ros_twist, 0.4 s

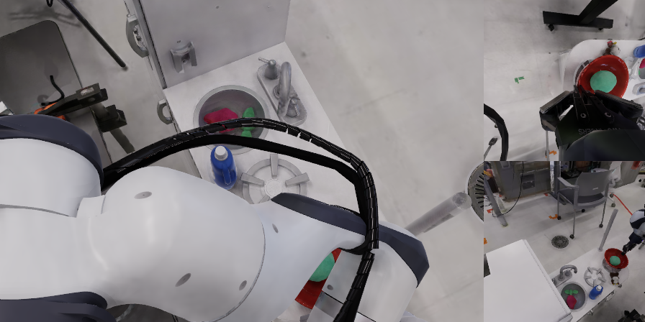R 596 -258 73, -2 30 -95, 0 95 30, 8. Camera 415 -243 981, 13 31 -94, 92 -38 0

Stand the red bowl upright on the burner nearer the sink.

twist: {linear: {x: -0.004, y: 0.006, z: 0.046}, angular: {x: 0.00, y: 0.00, z: -0.01}}
gripper: {position: 0.000}
